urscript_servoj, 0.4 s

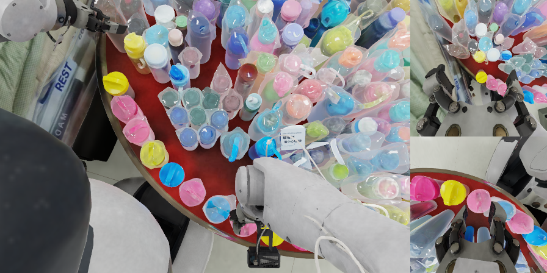R joints 58 -65 -81 -134 -129 -20 -43, 155 -280 182, -39 -18 -90, -42 91 0, 49. L joints 112 36 -119 -122 -40 33 -28, 457 245 353, 56 -8 -82, -15 -99 -1, 121. Camera 203 -135 944, 15 7 -99, 42 -91 0
servoj([1.0109, -1.1350, -1.4218, -2.3440, -2.2428, -0.3514, -0.7578]) # right
rq_move(151) # right
servoj([1.9480, 0.6274, -2.0746, -2.1311, -0.6910, 0.5843, -0.4905]) # left
rq_move(0) # left

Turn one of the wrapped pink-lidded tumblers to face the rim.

servoj([0.9995, -1.1497, -1.4149, -2.3466, -2.2596, -0.3403, -0.7585]) # right
rq_move(150) # right
